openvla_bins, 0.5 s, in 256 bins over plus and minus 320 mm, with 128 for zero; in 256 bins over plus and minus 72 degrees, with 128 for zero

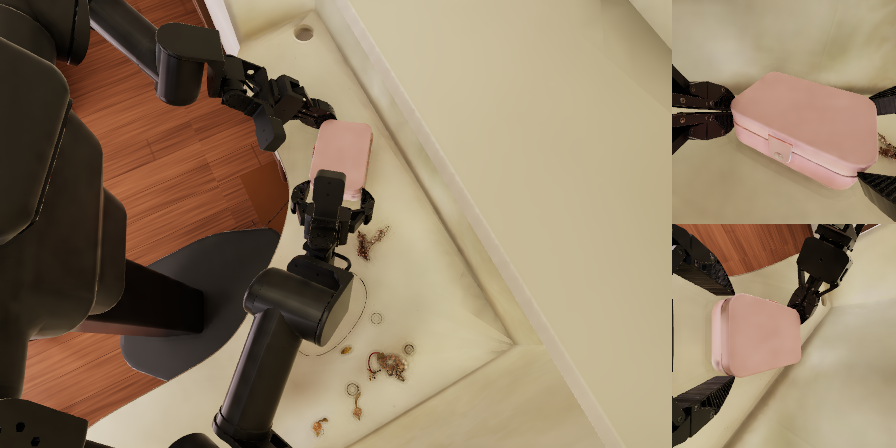R 0 -75 860, 12 -57 82, 99 15 -4, 104. L -10 -228 919, 74 13 66, -63 47 61, 0. Camera 876, 0 -28 -96

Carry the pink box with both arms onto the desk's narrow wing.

125 115 136 128 120 97 220 107 119 134 128 118 98 0
